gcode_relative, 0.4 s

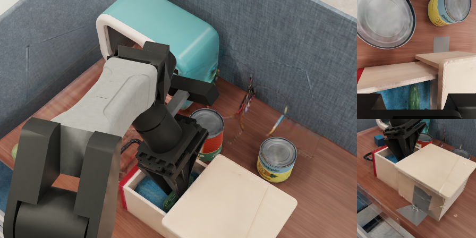R 268 55 77, 14 -42 -90, 2 -91 42, 29. Camera -11 -175 849, 43 34 -84, 62 -78 0

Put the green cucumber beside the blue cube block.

G91 G1 X-0.1 Y-0.2 Z0.6 A0.2 B-0.3 C-0.1 S30.4
